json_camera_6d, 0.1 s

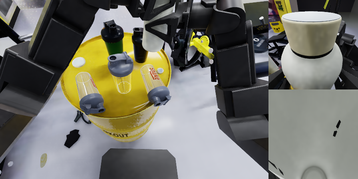R 56 -199 331, -92 -17 34, 33 -81 48, 93. L 69 -226 285, 91 -18 38, 36 81 -46, 71. Base. Camera 501, -1 -51 -86
{"right": {"position": [0.056, -0.199, 0.331], "rotation": [-0.198, -0.555, -0.808, 0.330, -0.814, 0.479], "gripper": 0.093}, "left": {"position": [0.069, -0.226, 0.285], "rotation": [0.220, -0.555, -0.802, 0.357, 0.811, -0.464], "gripper": 0.071}, "base": [0.000, 0.000, 0.000]}

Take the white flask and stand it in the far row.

{"right": {"position": [0.064, -0.197, 0.326], "rotation": [-0.196, -0.557, -0.807, 0.317, -0.815, 0.485], "gripper": 0.100}, "left": {"position": [0.069, -0.226, 0.285], "rotation": [0.220, -0.555, -0.802, 0.357, 0.811, -0.464], "gripper": 0.066}, "base": [0.000, 0.000, 0.000]}
